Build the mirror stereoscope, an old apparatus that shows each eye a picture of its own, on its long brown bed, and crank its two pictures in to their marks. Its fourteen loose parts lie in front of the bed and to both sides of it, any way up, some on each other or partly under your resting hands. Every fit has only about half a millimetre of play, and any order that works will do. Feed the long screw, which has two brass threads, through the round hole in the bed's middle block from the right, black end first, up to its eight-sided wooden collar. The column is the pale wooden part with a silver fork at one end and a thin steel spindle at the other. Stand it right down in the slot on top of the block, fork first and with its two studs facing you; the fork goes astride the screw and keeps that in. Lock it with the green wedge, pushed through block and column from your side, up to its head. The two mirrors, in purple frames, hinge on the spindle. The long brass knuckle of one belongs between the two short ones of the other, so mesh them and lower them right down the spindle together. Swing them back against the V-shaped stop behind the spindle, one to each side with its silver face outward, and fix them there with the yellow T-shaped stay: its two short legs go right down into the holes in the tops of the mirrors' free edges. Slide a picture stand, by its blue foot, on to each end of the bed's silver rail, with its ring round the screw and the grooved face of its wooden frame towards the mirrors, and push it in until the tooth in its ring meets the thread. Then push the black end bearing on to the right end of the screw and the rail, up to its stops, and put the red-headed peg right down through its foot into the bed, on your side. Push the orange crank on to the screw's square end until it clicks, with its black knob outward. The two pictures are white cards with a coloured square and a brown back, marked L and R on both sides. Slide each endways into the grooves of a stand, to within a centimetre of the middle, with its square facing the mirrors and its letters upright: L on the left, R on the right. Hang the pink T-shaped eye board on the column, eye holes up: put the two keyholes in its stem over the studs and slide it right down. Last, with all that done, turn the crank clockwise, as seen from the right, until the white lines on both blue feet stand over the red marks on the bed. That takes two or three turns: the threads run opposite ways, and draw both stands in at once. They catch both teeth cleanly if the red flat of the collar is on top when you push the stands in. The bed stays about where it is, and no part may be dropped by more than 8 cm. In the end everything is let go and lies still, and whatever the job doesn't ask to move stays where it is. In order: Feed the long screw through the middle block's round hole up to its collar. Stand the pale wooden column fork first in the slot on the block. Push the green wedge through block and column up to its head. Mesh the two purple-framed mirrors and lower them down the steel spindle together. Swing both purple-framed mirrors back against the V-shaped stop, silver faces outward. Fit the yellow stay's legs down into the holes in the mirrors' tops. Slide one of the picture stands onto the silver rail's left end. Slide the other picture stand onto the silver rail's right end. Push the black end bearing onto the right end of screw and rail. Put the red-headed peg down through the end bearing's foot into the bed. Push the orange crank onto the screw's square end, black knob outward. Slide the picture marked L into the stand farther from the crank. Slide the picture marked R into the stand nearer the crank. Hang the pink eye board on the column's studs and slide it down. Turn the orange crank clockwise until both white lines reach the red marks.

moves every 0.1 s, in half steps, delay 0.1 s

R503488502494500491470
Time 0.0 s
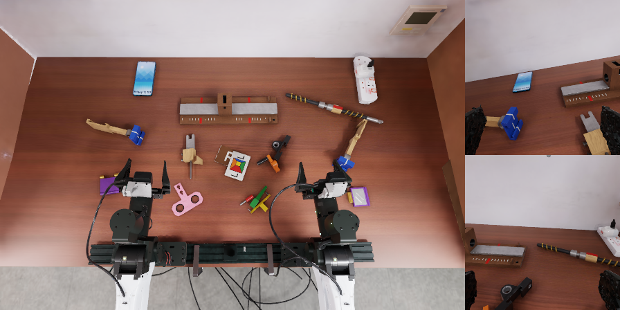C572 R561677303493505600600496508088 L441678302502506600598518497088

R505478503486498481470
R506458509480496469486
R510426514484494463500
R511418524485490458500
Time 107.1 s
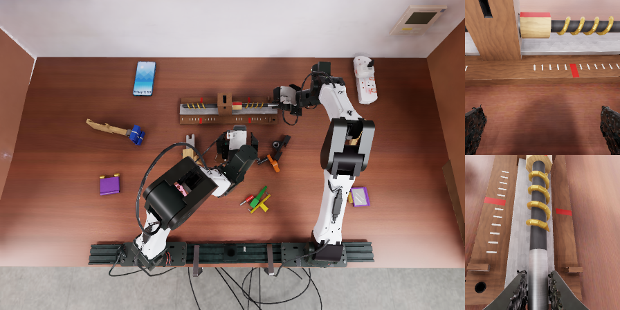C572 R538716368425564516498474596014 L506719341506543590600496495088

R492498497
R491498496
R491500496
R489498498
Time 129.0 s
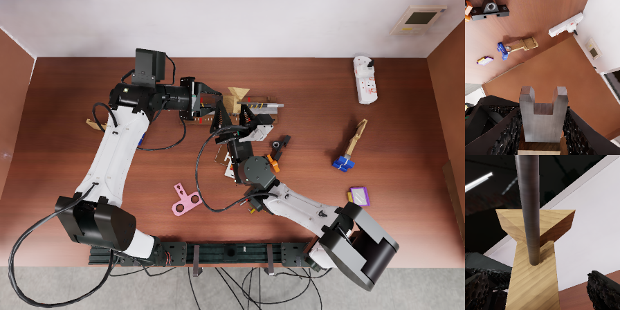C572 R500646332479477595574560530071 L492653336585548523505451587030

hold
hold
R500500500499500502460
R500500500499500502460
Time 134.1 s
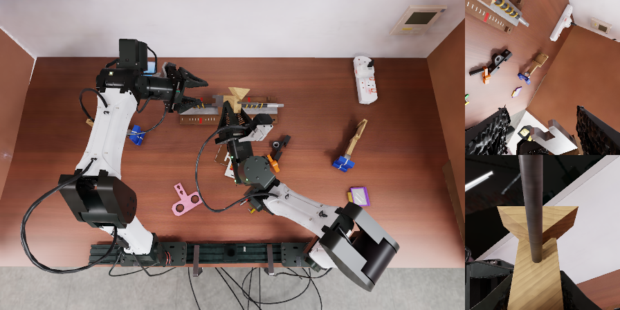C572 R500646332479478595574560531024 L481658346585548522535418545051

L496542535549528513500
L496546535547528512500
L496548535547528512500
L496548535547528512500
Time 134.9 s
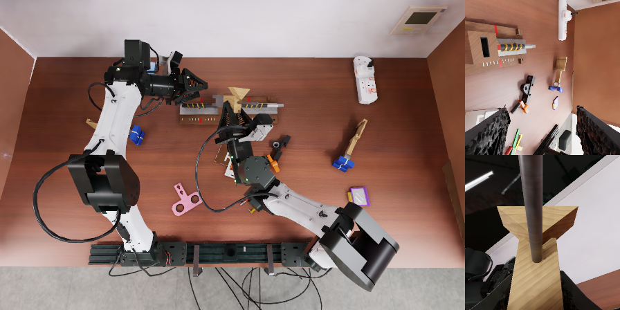C572 R500646332479478595574560531024 L479668354585548522551414493051

L494552530547530512500
R494510516495504489490 L494552530549530513500
R488520533490508479490 L494552530549528513500
R477532552486508471490 L496554528547528512500
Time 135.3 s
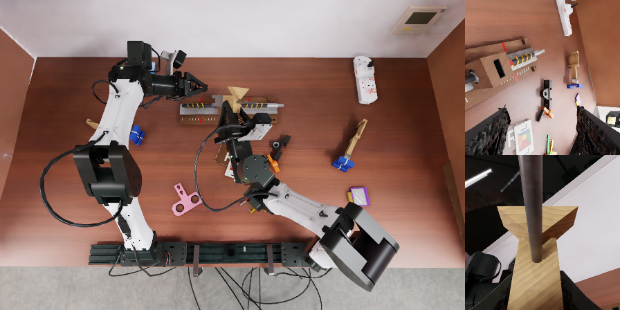C572 R499646333478480596576558529024 L478674358585548522553422467051

R473548569483510464490 L494554527547528512500
R481552554485508473490 L497544519533520508500
R483556554483506472490 L497544519533522508500
R483558561480506469490 L497546519538522508500
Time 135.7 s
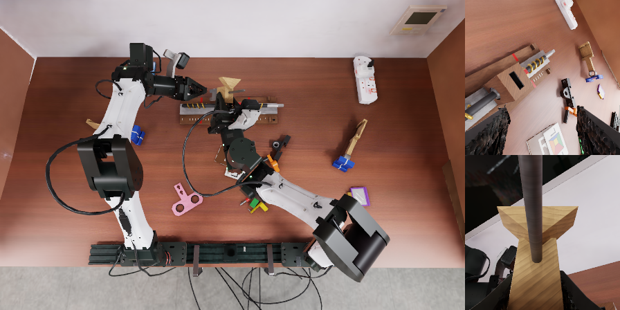C572 R495650340480491597585548522024 L477679361585548522552434445051

R483564573476508467490 L494556523541526511500
R484572574476508467490 L493564522541526511500
R489574570476508467490 L494566520543528512500
R493576568475506466490 L494564520545528511500
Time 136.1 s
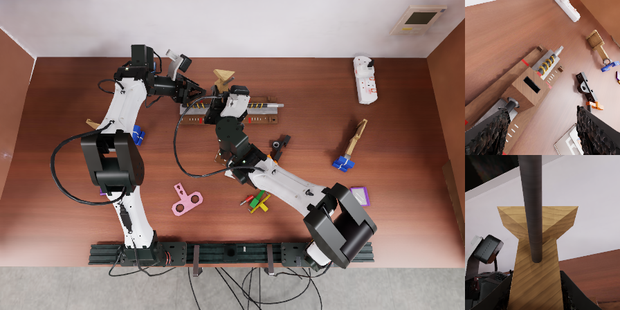C572 R492657350484506598593535513024 L476685364585548522547450428051

R499578567474506463490 L496558521548528511500
R501578563474504463490 L494558520548528511500
R506578559473504465490 L495558518545528511500
R509576552475504469490 L496556517541526511500
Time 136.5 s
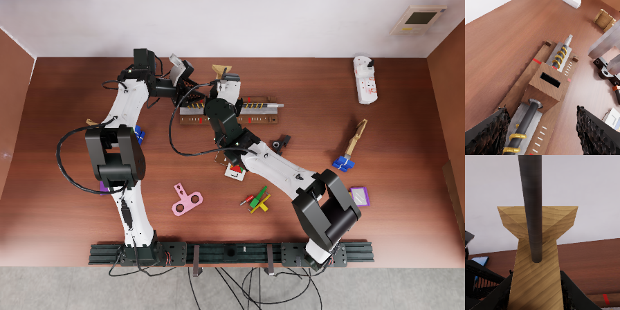C572 R492667360490524597598518506024 L474692367585548522539471412051

R507562541482502476490 L498548513533522508500
R506558531486502481490 L497546512530520506500
R506558523487502484490 L497544512528518504500
R507560522487502487490 L496544509526516505500
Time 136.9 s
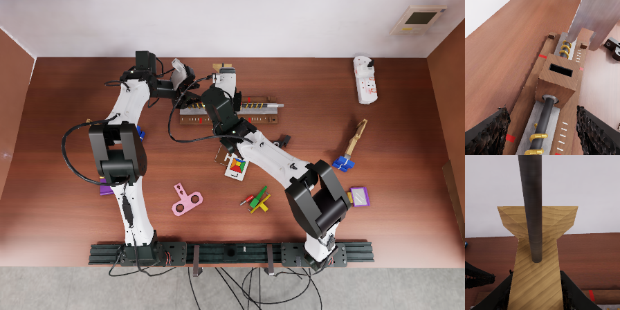C572 R493673365494533594600506504024 L474696369585548521530489405051

R508558520489502488490 L498542506521514504500
R508554517491502492490 L501538506515512503500
R507552514493502493490 L501536506513510502500
R507552512493502496490 L499536504512508501500
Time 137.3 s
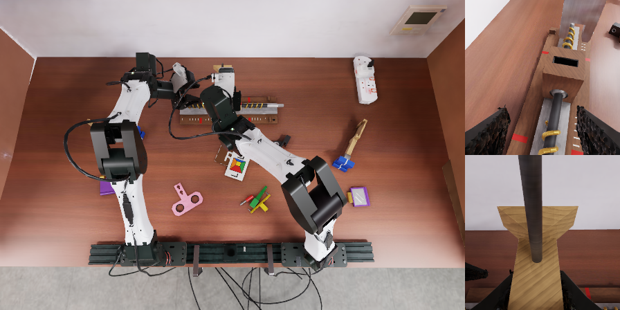C572 R493676366496536593600502503024 L473699370585548521524501403051

R505554511493502496490 L499536504509508501500
R505554511493502496490 L500538500504506501500
R508550510493502496490 L501536498
R508546510493502496490 L501532498
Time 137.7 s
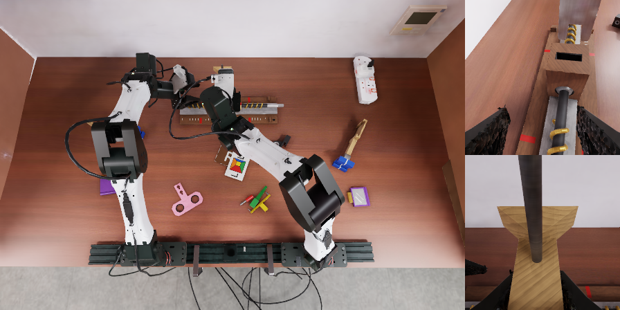C572 R493678367496537593600502503024 L473700371585548522521508402051

R507542507495502497490 L501530498
R507542507495502497490 L501530498
R507542507495502497490 L501530498
R507544507493502496490 L501526498
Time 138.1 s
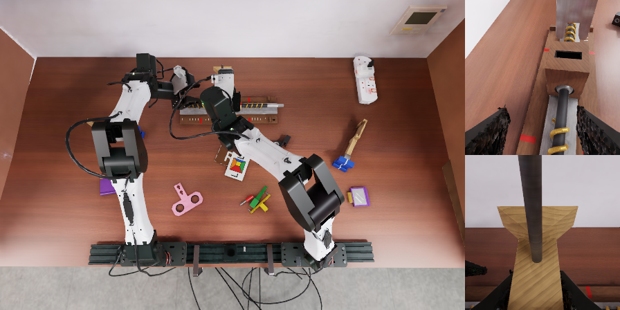C572 R493679367496537593600502503024 L473701371585548521520508402051

R507540504493502496490 L501516498
R506526502 L501506498
R503510499
R503504499 L499502497
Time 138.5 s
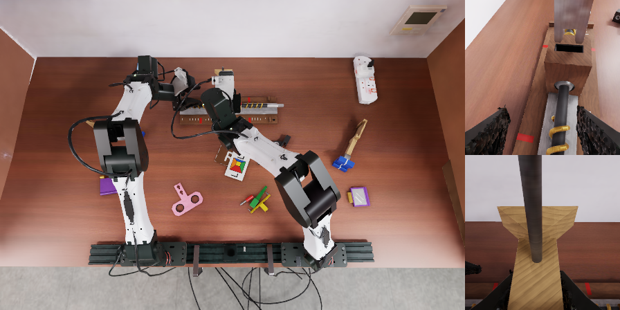C572 R493683368497539592600500503024 L473703371585548521520507402051

R501504498 L499504497
R501504498 L499504497
R501504498 L499504497
R501504498 L502504497
R501504498 L502504497
R501504498 L501504498
R501504498 L501502498
R501504498
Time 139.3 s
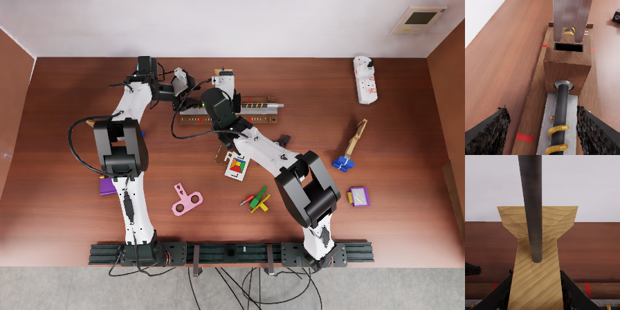C572 R494683368497539592600500503024 L473704371586548520520507402051

R501504498
R501504498
R501504498
R501504498
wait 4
R497500498
R494500494
R494500494
R496502495
R495500497
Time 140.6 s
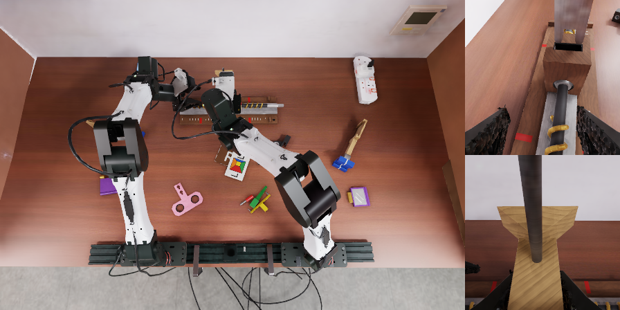C572 R494684368498540592600500503024 L473704370586548520520507402051

R495500497
R495500497
R495502497
R497502498
R498502499
R498502499
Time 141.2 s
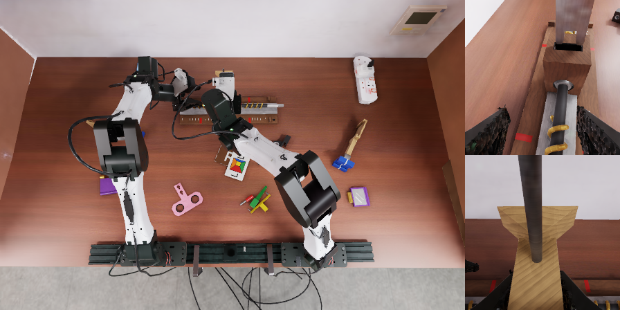C572 R494685368498540592600500503024 L473704370586548520520507402051

R497504501
R498504499
R498504499
R498502499
R497502501
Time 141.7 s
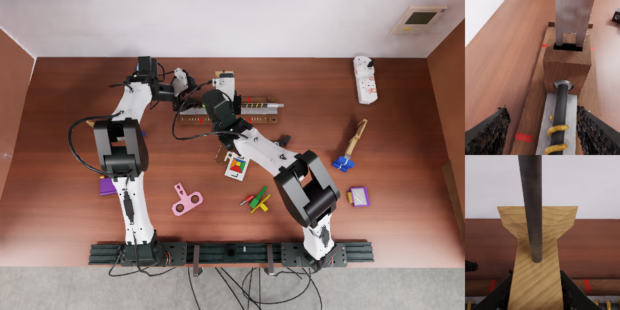C572 R494685368498540592600500502024 L473704370586548520520507402051

R497504501
R496504499
R497500501
R499498502
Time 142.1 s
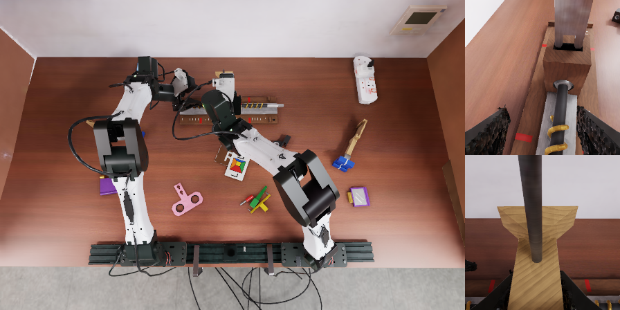C572 R494686368498540592600500502024 L473704370586548520520507402051

R501498503
R503498502
R503498502
R503500502
R502498501
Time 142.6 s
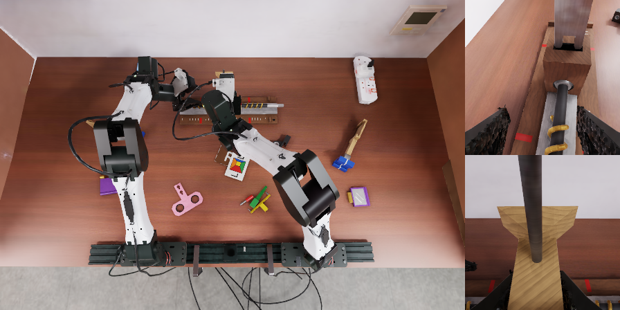C572 R494686368498540592600500502024 L473704370586548520520507402051

R501498498
R498498496
R496498495
R496498495
R498498496
R498498496
R495500497
R497500498
R496500499
R499500502
R502500504
R502500504
R502500504
hold
R500500500
R497500498
R493500496
R495502497
hold
R498504499
R498504499
R498506499
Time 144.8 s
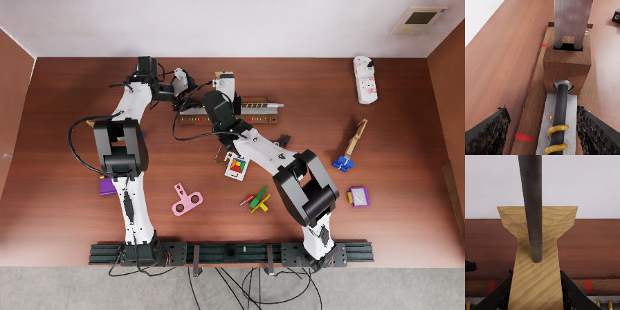C572 R494686368498539592600500502024 L473704370586548520520507402051

R498506499
R498506499
R498506499
R498506499
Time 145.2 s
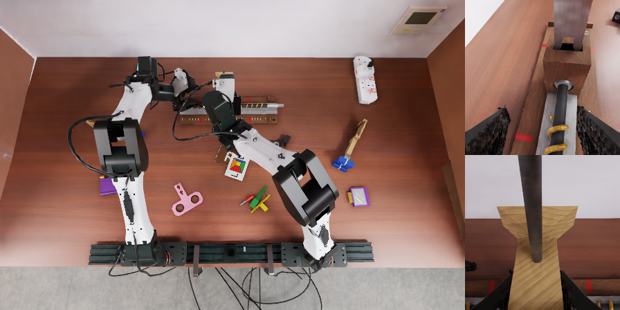C572 R494687368498539592600500502024 L473704370586548520520507402051

R498504499
R499504497
R501504498
hold
hold
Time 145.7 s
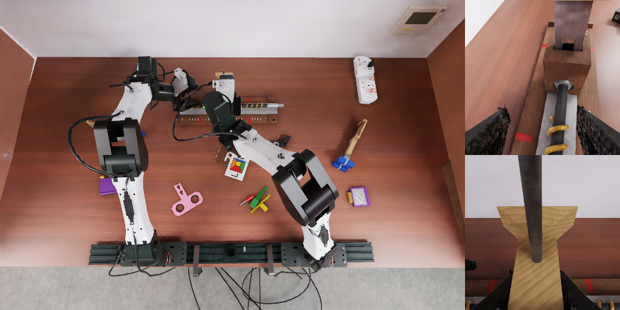C572 R494687368498539592600500502024 L473704370586548520520507402051

hold
R500500500
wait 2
R500502500
R500504500
R500506500
R501508498499500497490
R501510498
R501510498
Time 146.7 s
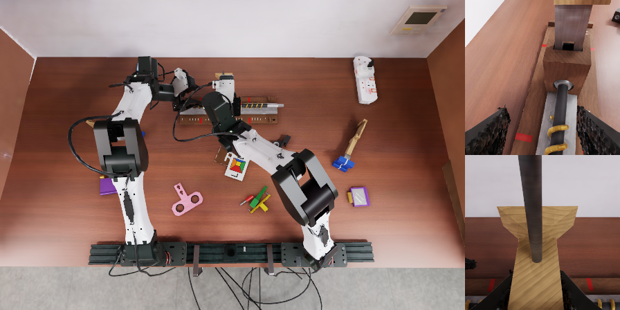C572 R494688368498539592600500502024 L473704370586548520520507402051

R501512498497500498490
R499514497
R501518498
R501520498
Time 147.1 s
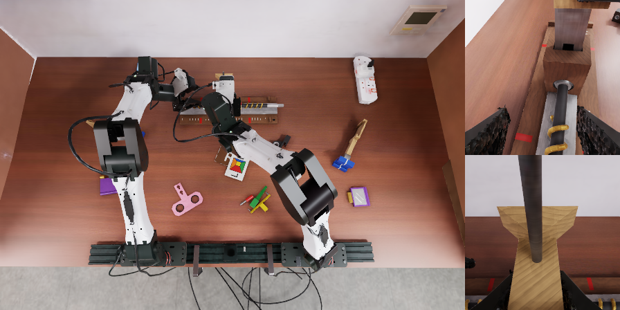C572 R494688368498539592600500502024 L473704370586548520520507402051

R501524498
R502524497
R502522497
R502524497
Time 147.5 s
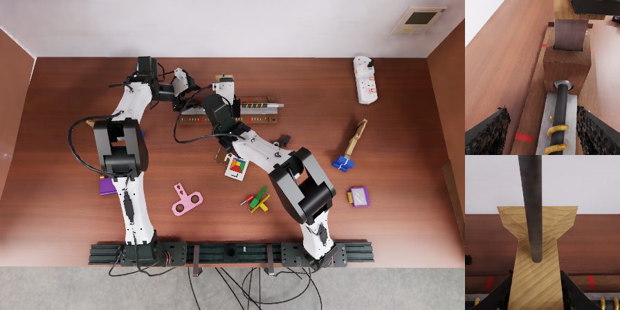C572 R494691368498540592600500502024 L473704370586548520520507402051

R502526497
R499526497
R501526498
R502526497
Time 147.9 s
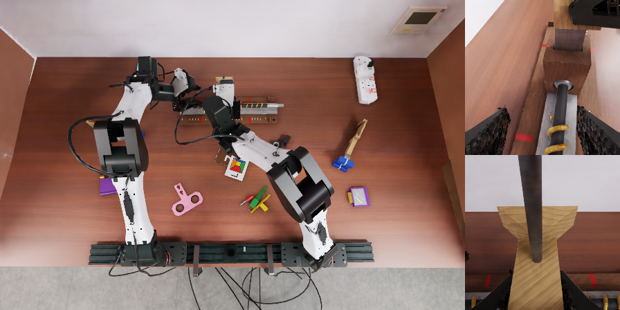C572 R494693368498540592600500502024 L473704370586548520520507402051

R502524497
R502524497
R502526497
R502524497
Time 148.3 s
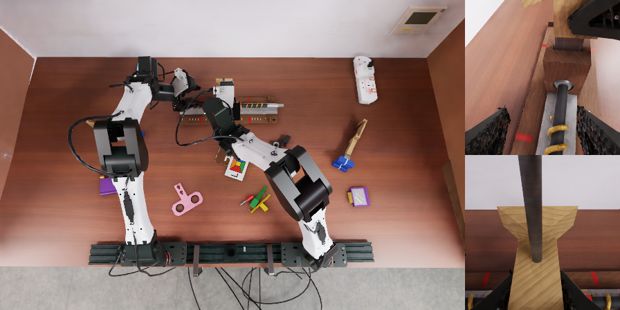C572 R494695368498539592600500502024 L473704370586548520520507402051

R502526497
R502528497
R502528497
R502528497
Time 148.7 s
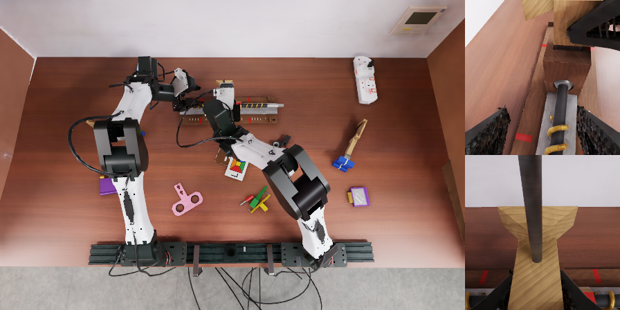C572 R494698368498539592600500502024 L473704370586548520520507402051

R502526497
R503530495495498497490
R503526495495498497490
R503528492493498496490
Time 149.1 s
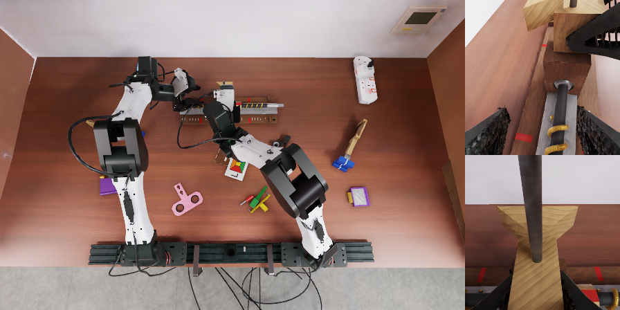C572 R494700368498539592600500502024 L473704370586548520520507402051

R504534493493498493490
R506538492491498492490
R507540490491498492490
R508546488489498491490
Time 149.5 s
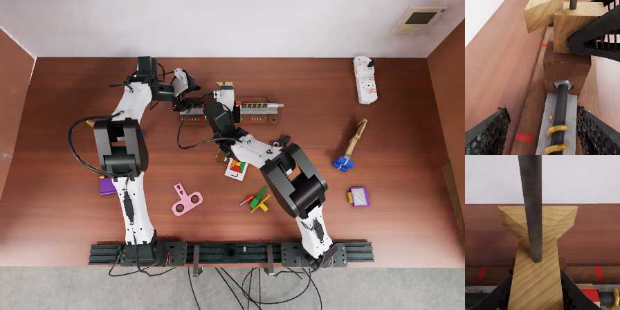C572 R494700368498539592600500502024 L473704370586548520520507402051

R509550487488498489490
R509556487488498489490
R510558485486498488490
R511564483484498487490
R512570482484498487490
R513574480483496486490
R513578480481496485490
R500500500500500500490
hold
R501504498
R501506498
R501504498
R500502500
R500500500
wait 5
R500500500500500500527
R500500500500500500527
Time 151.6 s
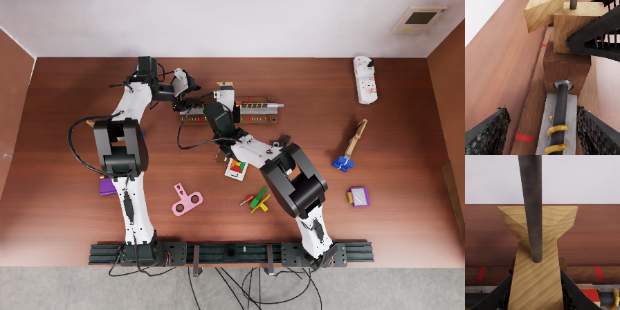C572 R494700368498539592600500502026 L473704370586548520520507402051

R500498500502500501521
R499496502
R499496502
R499496502
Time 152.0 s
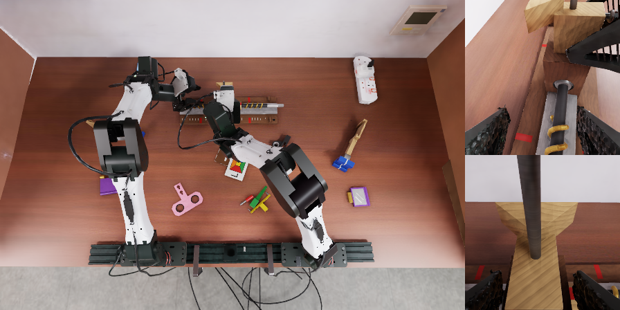C572 R494701367498540592600500502050 L473704370586548520520507402051

R499488480
R499482461
R498478463
R498466460
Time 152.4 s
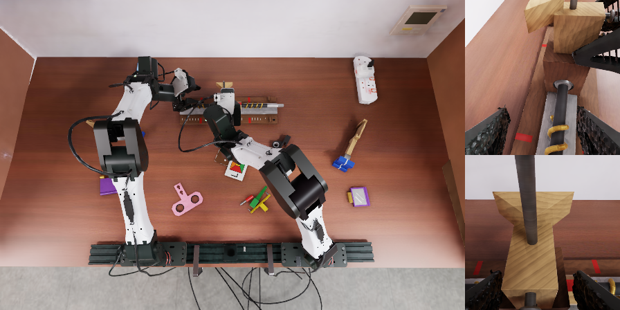C572 R494702365499540592600499501050 L473704370586548520520507402051

R498462463
R501458462
R498454470504502508500
R499450476504502508500
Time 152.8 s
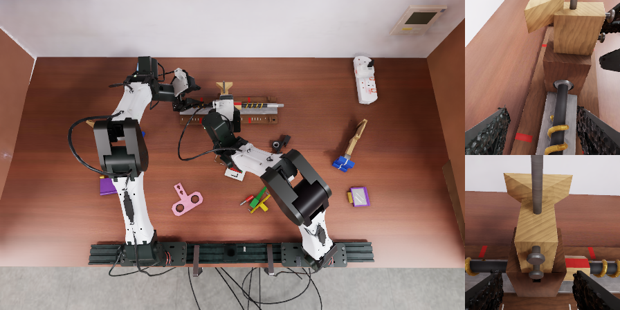C572 R494702359499541591600497502050 L473704371586548520520507402051

R499452480504502508500
R499454480506500506500
R499456480506500506500
R500456478506500506500
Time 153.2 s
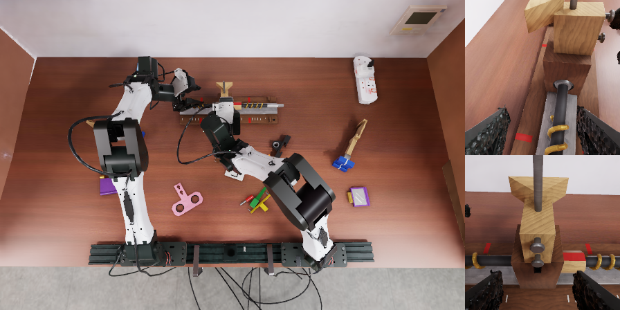C572 R494700356499541591600497502050 L473704371586548520520507402051

R499456483506500506500
R501460488506500506500
R500464493506500506500
R499466494506500506500
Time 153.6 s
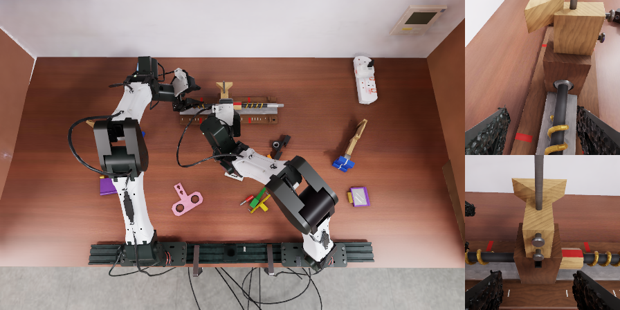C572 R494699354499541591600497502050 L473704371586548520520507402051

R498464496506500506500
R498464496506500506500
R498468496506500506500
R499480497
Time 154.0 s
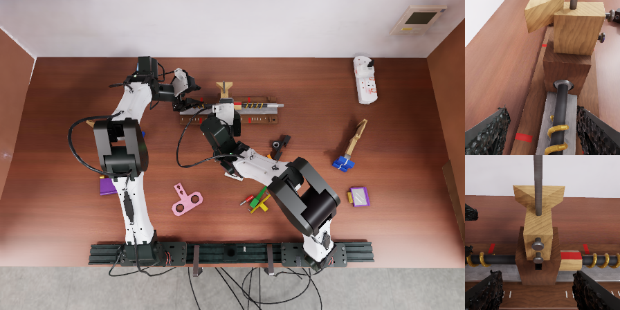C572 R494696354498539592600499502050 L473704371586548520520507402051

R501496498
hold
hold
hold
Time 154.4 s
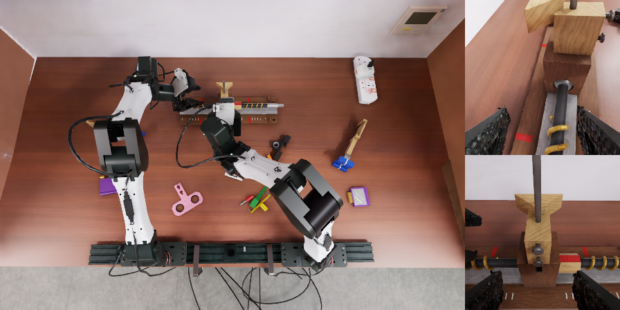C572 R494695354498539592600500502050 L473704371586548520520507402051

hold
R523492506495498497500 L517482482493498500495
R545486511491494492500 L534466463483494501495
R553478511491490492500 L542452456480492501500
R568468510489488491500 L548420453479490498500
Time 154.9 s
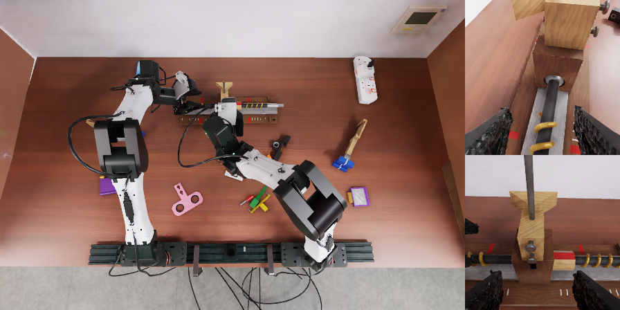C572 R497694353498541591600498503050 L474706367585549518521499402047

R570470499486484488500 L548408450479488496500
R565472493484482487500 L539416449477486494500
R562472483485480490500 L534426446474484492500
R562476472484480492500 L531432443470482492500
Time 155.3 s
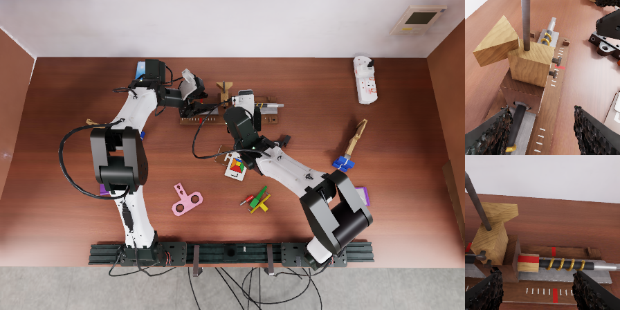C572 R510688353497547588600494506050 L481696359585550517526488404047

R556484470484480494500 L528438447471484493500
R557486473484480494500 L530440441471484493500
R561494473483478493500 L533444433471484493500
R564500473481476492500 L533448428470484494500
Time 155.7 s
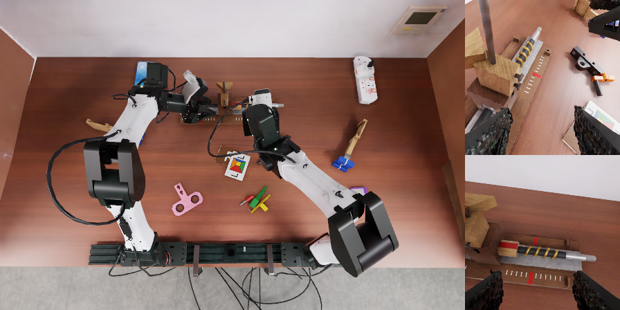C572 R521683348494554584599492513050 L485689350585550516532473409047

R565502474483474493500 L537456426471484497500
R564504476482472495500 L539466423471484500500
R563508475480472494500 L541476421469484503500
R557508468481470497500 L544490424473486508500
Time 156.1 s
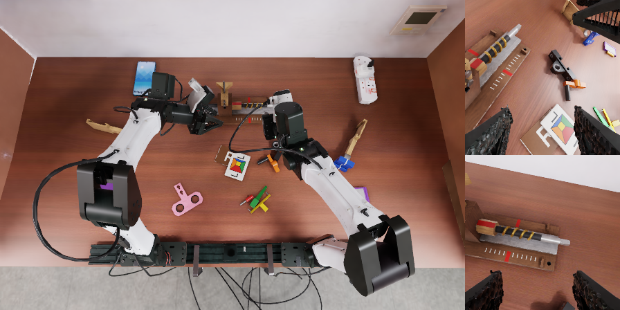C572 R535682344490562578598490520050 L491684337585551513538460417047

R554506462483468501500 L547500430475486512500
R551504460486468503500 L547508433478488514500
R545502451488466507500 L546516435482486517500
R539500445491466511500 L541522436487486520500
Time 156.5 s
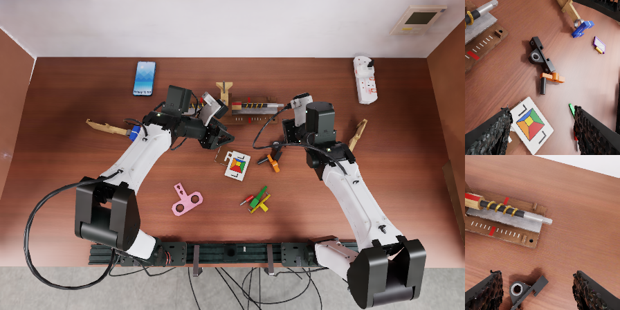C572 R548683338485569571596492528050 L500686325581558509543452423047

R536496442492466512500 L539524435487486523500
R528488440497466515500 L533526436490484522500
R522486435501464517500 L528526437493482522500
R518482433504466519500 L523526436493482522500
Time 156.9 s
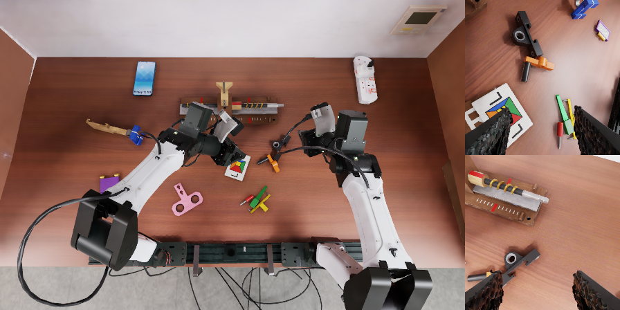C572 R558681328476572565593498537050 L508691312574567507550452428047

R507480442508468520500 L517526435496480521500
R497478450511470519500 L516526433498478521500
R494478455511472519500 L511526433498476521500
R491484470507478514500 L505526436502474518500
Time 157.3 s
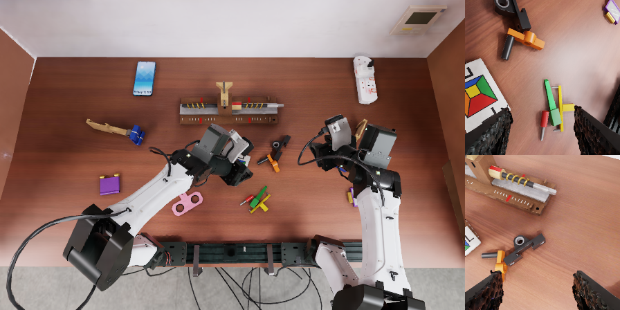C572 R563678318465568564589504545050 L512697299566575508558456432047

R486490486507482512500 L499528437504472515500
R484496494504486508500 L493528438506470516500
R491500496502490508500 L487526441507468512500
R492500497500494507500 L483522453509468508500
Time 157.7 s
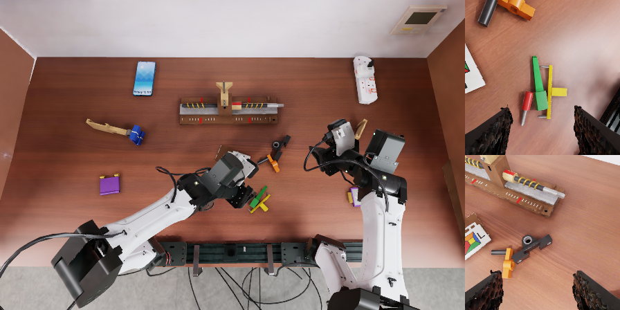C572 R562677316459565564586505550050 L514702285559580513566462435047

R494502498500494507500 L481518463510468507500
R494502498498496506500 L483512474509470504500
R497504498 L485508483509474501500
R498506499 L491510496507478500500
